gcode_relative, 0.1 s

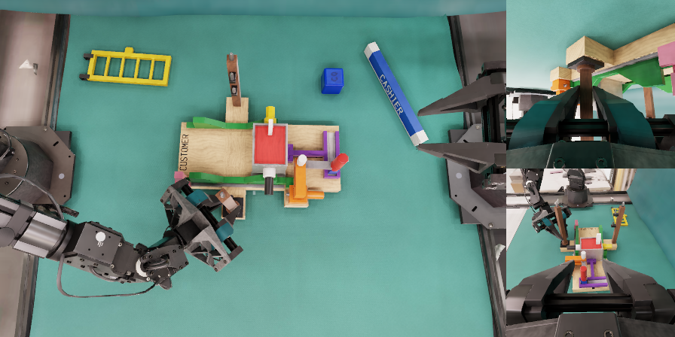R 16 -215 248, 8 93 -37, 100 -8 1, 36. L -64 53 67, 46 -54 -70, 77 64 1, 16. Camera -130 10 673, 22 0 -98, 0 -100 0

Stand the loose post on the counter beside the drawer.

T1 G91 G1 X0.0 Y0.0 Z0.0 A0.0 B0.0 C0.0 S36.5
T2 G91 G1 X-0.3 Y0.1 Z-1.3 A0.3 B0.0 C-5.0 S0.0
